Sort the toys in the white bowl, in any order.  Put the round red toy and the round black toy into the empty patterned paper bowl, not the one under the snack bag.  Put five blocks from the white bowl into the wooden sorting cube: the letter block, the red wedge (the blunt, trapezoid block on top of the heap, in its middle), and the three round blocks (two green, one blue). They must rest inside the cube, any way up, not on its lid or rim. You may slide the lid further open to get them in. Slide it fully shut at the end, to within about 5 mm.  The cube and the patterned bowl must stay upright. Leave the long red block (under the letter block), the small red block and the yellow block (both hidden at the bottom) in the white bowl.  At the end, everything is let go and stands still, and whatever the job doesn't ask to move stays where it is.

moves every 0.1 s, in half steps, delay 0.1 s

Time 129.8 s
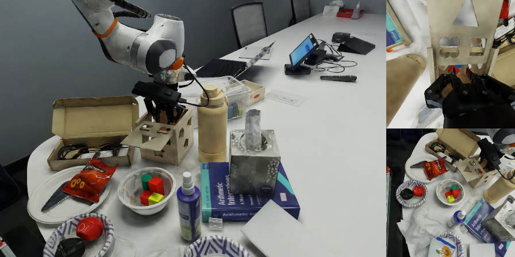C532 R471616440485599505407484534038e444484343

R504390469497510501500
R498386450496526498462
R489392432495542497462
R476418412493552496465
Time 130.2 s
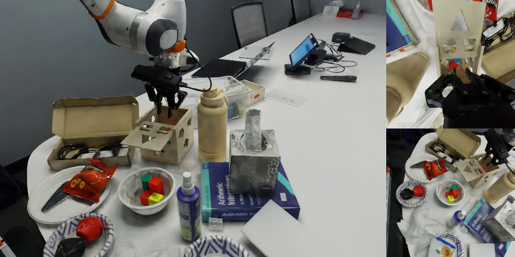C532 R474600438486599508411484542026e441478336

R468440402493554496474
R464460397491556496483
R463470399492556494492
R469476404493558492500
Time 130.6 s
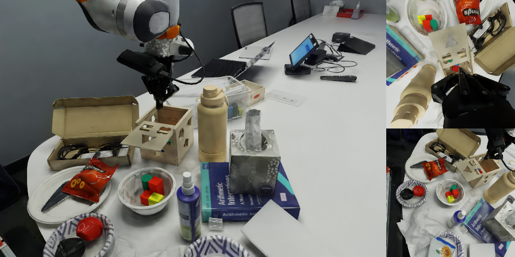C532 R470592427487599508426485565000e437471325

R471478410495558491500
R476478412495558491500
R477476415495558491500
R481476417495558491500
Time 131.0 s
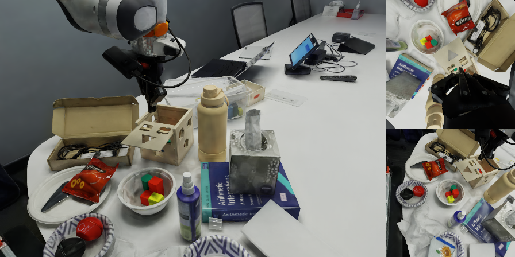C532 R467589416491599507447489584000e432466315

R482476420497556492500
R482476420497556492500
R483478420497556492500
R484486419495558491500
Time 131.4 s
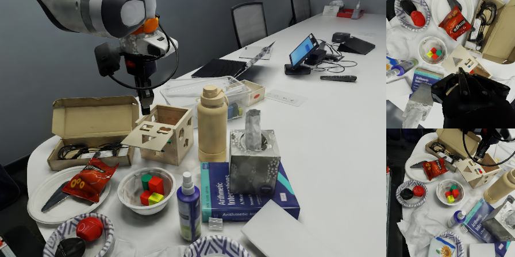C532 R465586408494600507469492595000e429464306

R485494417495558493500
R488516420495558493500
R490534426494558495500
R493554441494558495500
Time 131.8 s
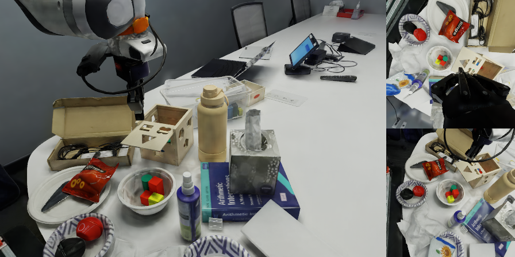C532 R463586397497600505500495600000e426462298

R498568454495556493500
R500578469495556493500
R502588479494556495500
R503594490496554496500
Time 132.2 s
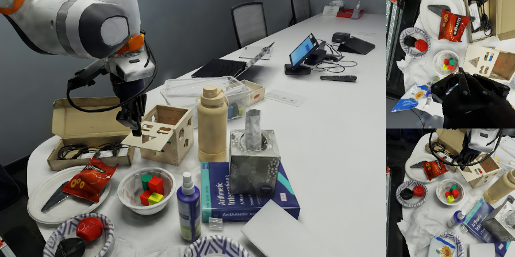C532 R461595391498600503528498596000e426463299

R506600496495552497500
R507594499495544497500
R506584501495538497500
R509558513497524496500
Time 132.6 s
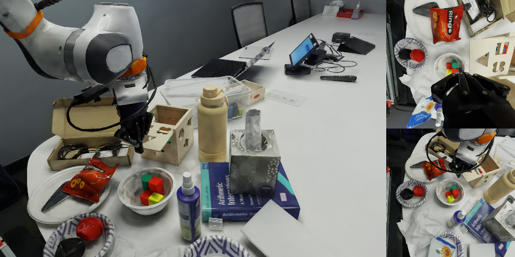C532 R462607390498600501549500587000e429464307

R511534528499514497500
R517516542500506496500
R521508553
R522506555
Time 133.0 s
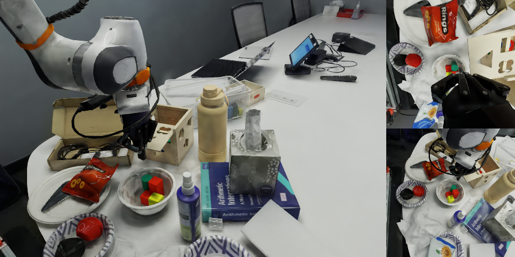C532 R463610393499600501553500585000e432466313

R522510555
R518512549
R518512545
R512512530
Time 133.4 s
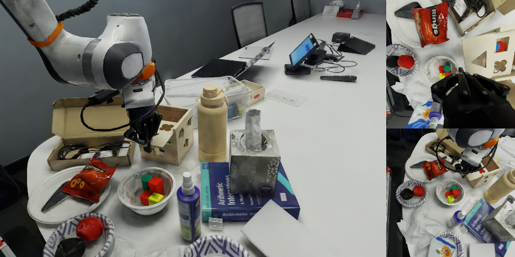C532 R466610400499600503553498585000e433467317

R506510519494502499500
R500510491494502499500
R494508466494502499500
R489508441496502500540
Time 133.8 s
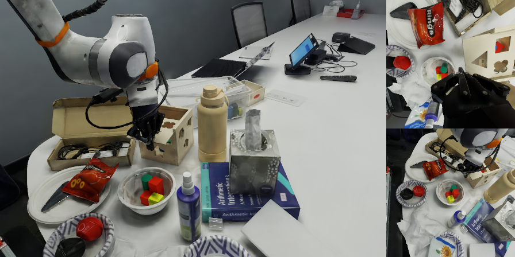C532 R466611402499600502554499584000e434468319

R485508421496502500540
R487502431498502499540
R486506437501500498531
R487510445504500497523
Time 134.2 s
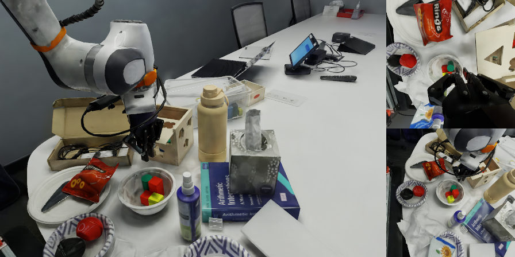C532 R465613393498600499555502584028e434467317

R489516450504498497514
R493522461503498499506
R495524473
R499524484
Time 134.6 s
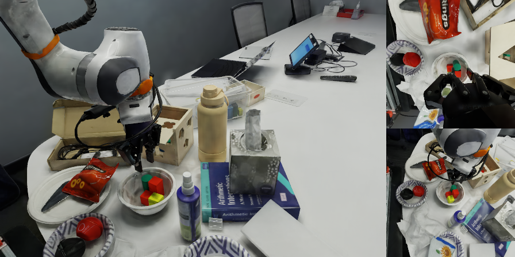C532 R464616388498600499554501584043e433466315

R500524491
R501522494
R500524496
R501526498
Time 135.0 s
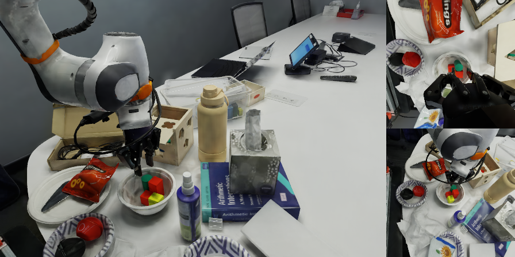C532 R463618387499600500554501584043e434467316

R501528498
R501526498
R501520498
R503514499
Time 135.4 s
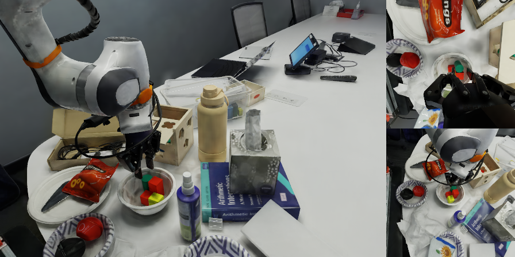C532 R463620387498600500554501584043e434467317

R503510499
R503508499
R503508499
R503508499
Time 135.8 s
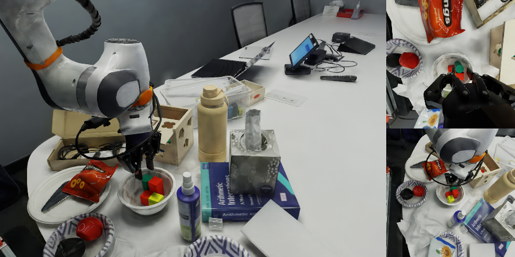C532 R463621387498600500554501584043e435468318

R502506496
R502504496
hold
hold
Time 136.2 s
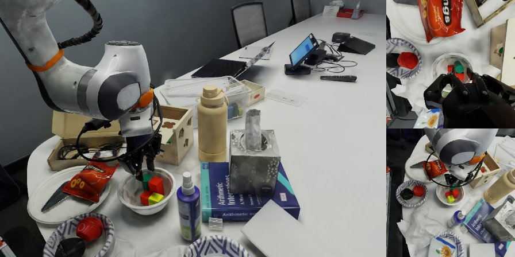C532 R464622387499600500554500584043e435468319

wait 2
R499500497
R499500493
R499502493
R500502496
R501508498
R501514498
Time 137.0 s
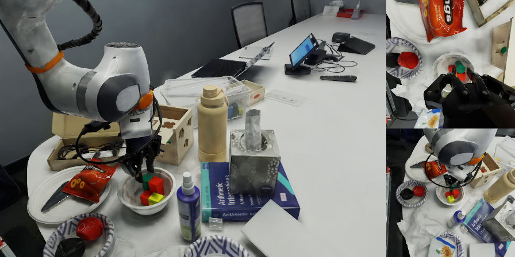C532 R463622386499600500554500584043e435468319

R500518500
R500524500
R502520501
R502520501
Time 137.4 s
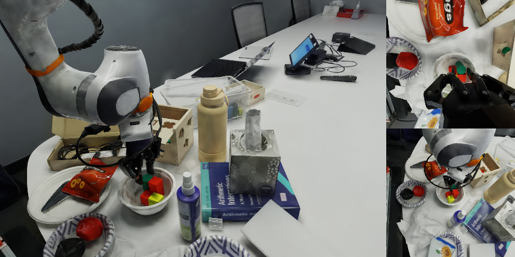C532 R463625386499600501554500584043e436469321

R501520503
R503518504
R503512504
R503508504
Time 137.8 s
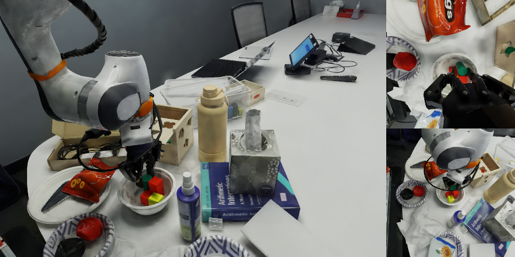C532 R463627385499600501554500584043e437469322

R502504505
R502502505
R502502505
R502502505
R502502505
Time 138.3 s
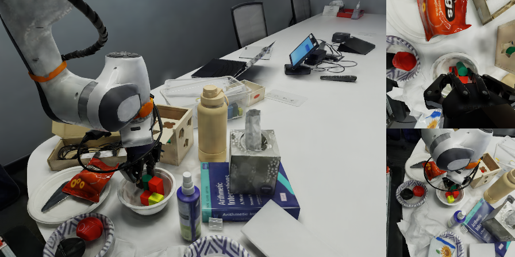C532 R463627385499600501554500584043e437470323

R502502505
R500502504500502500460
R500502504500502500460
R499500502500502500461
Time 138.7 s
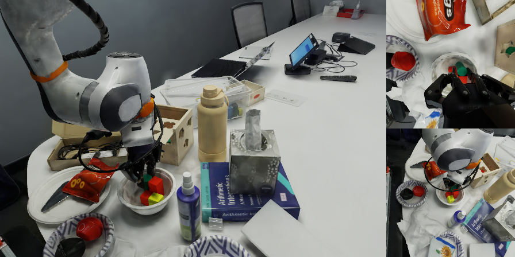C532 R464627386499600501554500584035e438470323

R497500501500502500469
R497500501500502500470
R498500499500500500470
hold
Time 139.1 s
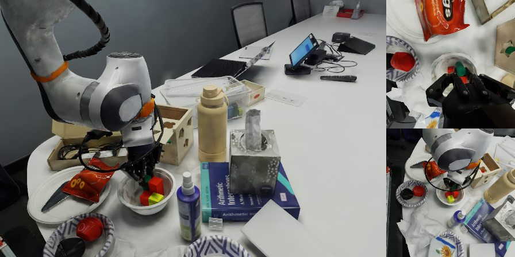C532 R464627386499600501554500584030e437470323

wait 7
R496484504
R495468511
R490438520
R489410528
R486378538
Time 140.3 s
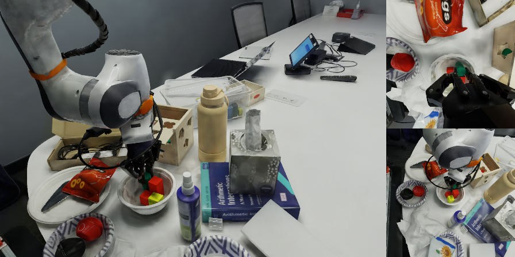C532 R463624389499600501553499585030e436469321

R483356543
R482356545499486502490
R483364543498472504490
R488384539497458505490
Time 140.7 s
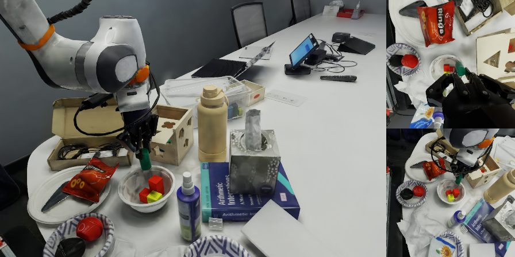C532 R462606397500600502549498587030e431465312

R492402534495450506490
R497416534495448506490
R498424537495446506490
R498430539495446506490
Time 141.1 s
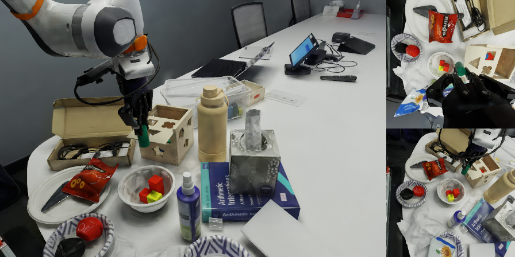C532 R463593403500600500526500597030e429464308

R500434540494444508490
R504440542494444508490
R507446546494444508490
R509456549494444508490
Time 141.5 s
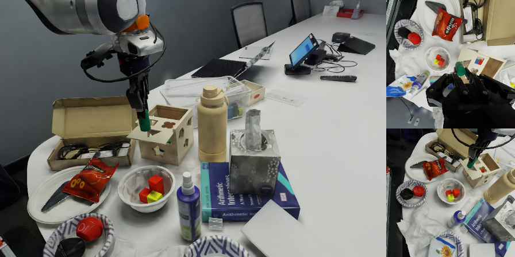C532 R464584409500600499499501600030e429464309

R511464554492444507490
R513474560492444507490
R516480563493444505490
R516490566491444505490
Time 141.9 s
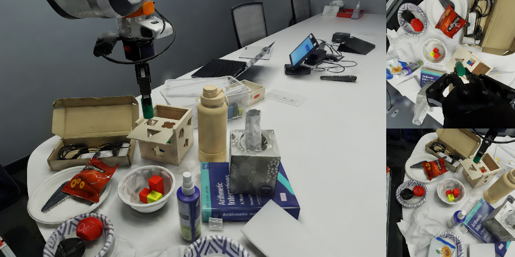C532 R466580417499600498472502596030e431466314

R519496565491444505490
R520504568492444503490
R519508570492442503490
R521514571492442503490
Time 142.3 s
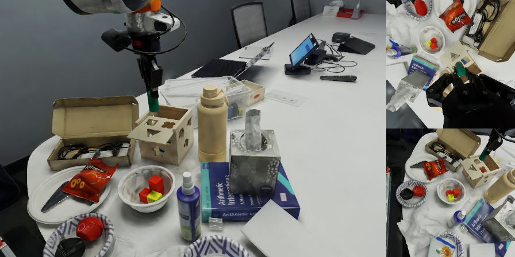C532 R470581426501600496448504585030e434469323

R520518572492442503490
R519522570492448503490
R518522563492454503490
R516520554492460503490
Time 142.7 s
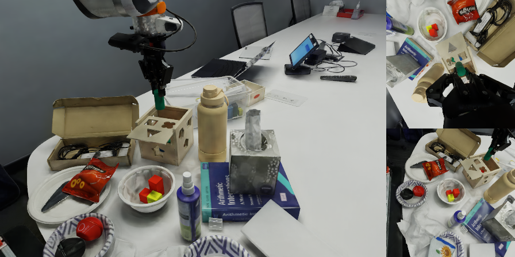C532 R472585436502600495428506569030e438474332

R512512539494470504490
R511506532494476504490
R507502526494482504490
R507498521495484502490
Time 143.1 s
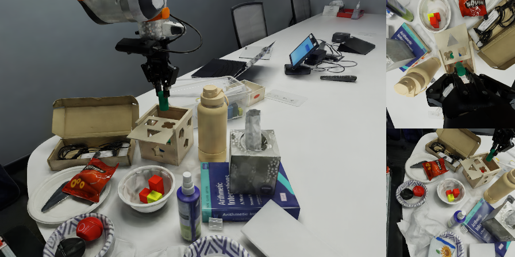C532 R474588441503600493420507559030e440479338

R506498519496486503490
R505498518496486503490
R504500515496486503490
R504500515496486503490
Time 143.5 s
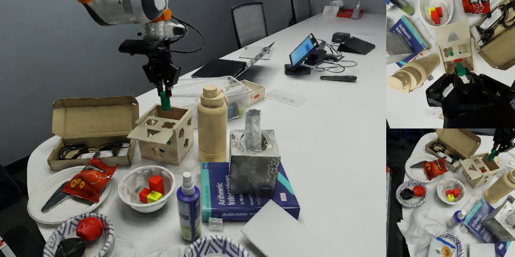C532 R475590444504600493417507555030e441481340

R504496511496490503490
R501494507496492503490
R501490503496494503490
R500488500496494504490
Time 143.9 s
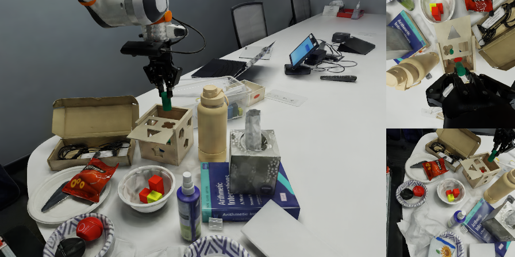C532 R476591446504600493415507553030e441482342

R498488499496496504490
R498488499496496504490
R500490500
R500494500
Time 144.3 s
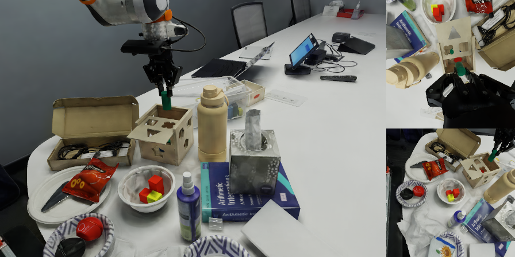C532 R475590446504600492414508551030e442482342

hold
hold
hold
hold
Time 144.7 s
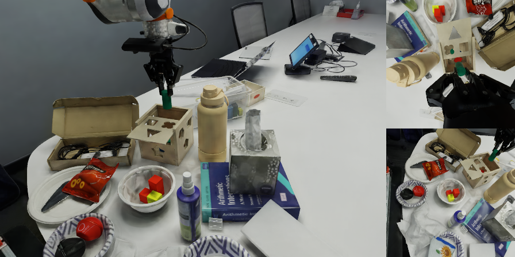C532 R476589446503600491414507550030e442483342

R496500500
R496498500
hold
hold
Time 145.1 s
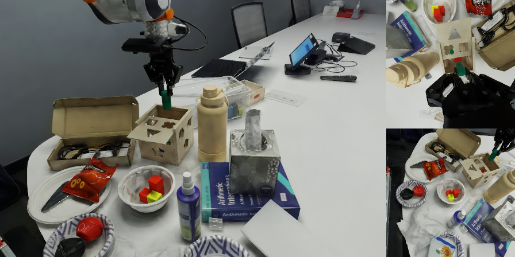C532 R476589446503600491414507551030e442483342

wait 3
R503512499
R504526500
R504550500
R505572498
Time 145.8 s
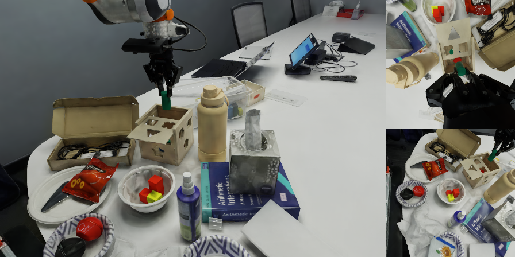C532 R475591445502600491414506551030e443484343

R507588499504502497490
R508596497
R509572495
R509562495
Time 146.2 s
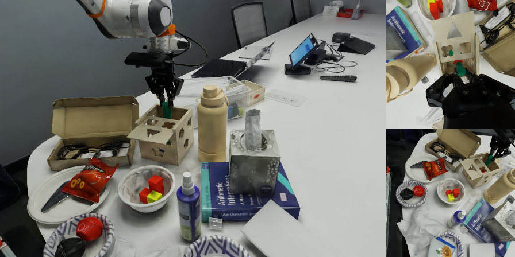C532 R475603445501600490414506551030e444487346

R509552495
R508548497503502495490
R507546495503502495490
R508544497503502495490
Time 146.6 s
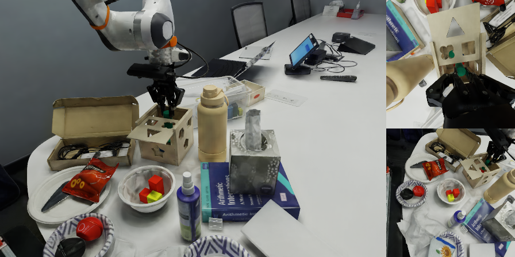C532 R475609445500600490414505551030e445489348

R508538497503502495490
R508532497503502495490
R508524497504502493490
R508522497504502493490
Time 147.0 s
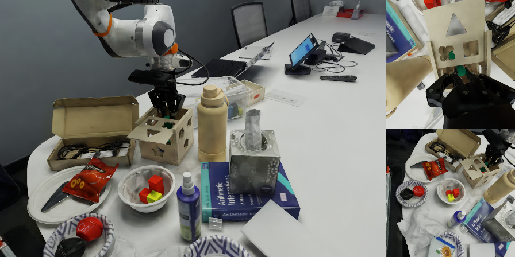C532 R476613444500599490414505551030e446491349

R507524495504502493490
R506526492504502493490
R505522494504502493490
R507518495504502493490
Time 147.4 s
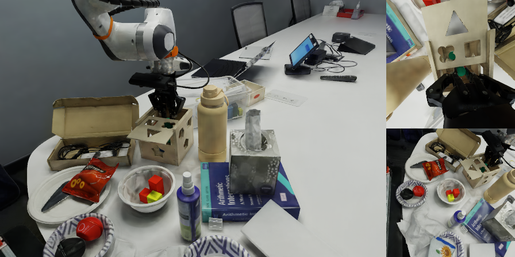C532 R476615444500600490414505551030e446491350

R506512496504502493490
R508510497504502493490
R508508497504502493490
R508508497504502493514
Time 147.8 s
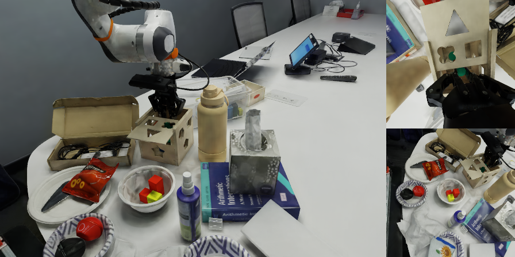C532 R476616444500600490414505551030e446491350

R504508496503500495509
R502504496500500496509
hold
R498496499
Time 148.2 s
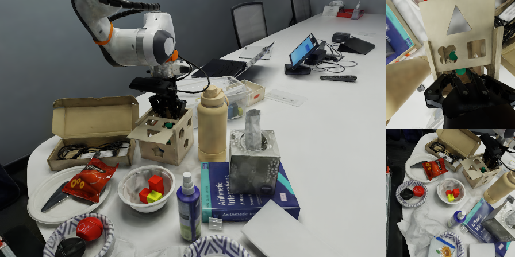C532 R477618443502600491415507552039e446491350

R498494499
R500494500
R501494498
R501496498
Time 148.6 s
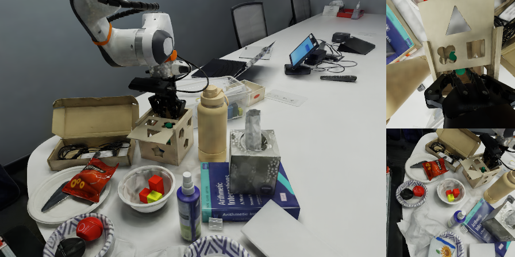C532 R476617444503600491415507552039e445491350

hold
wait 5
R498474499
R497446501
R492410494500498500500
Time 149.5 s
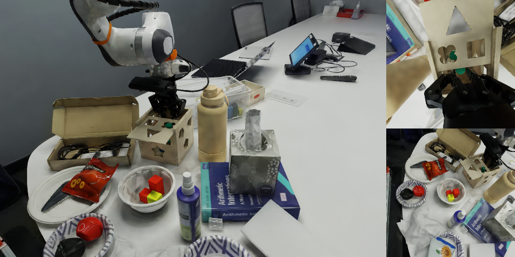C532 R477615444503600492415507552039e445489348

R486382484501496503500
R470382447504488504461
R457394412507478508461
R452434394506476510464
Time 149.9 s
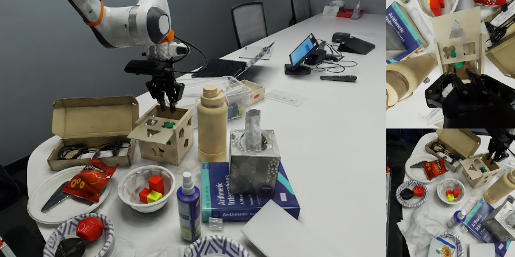C532 R475599441505600494413507548026e442482341

R456466396506478510474
R466490416509482509483
R473502438510486507492
R478506454508488506500
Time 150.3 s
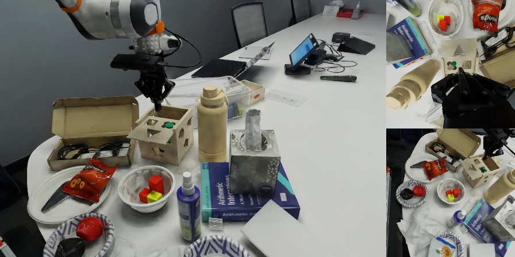C532 R470595427503600496409504541000e437473329

R483504467508490506500
R486502478508492506500
R489500486506494505500
R490500488506494505500
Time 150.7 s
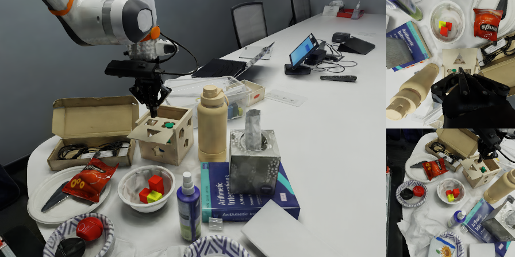C532 R468596422502600496407503538000e436470325

R491500491506494505500
R490500493506494505500
R493498496506496505500
R495496502506496505500
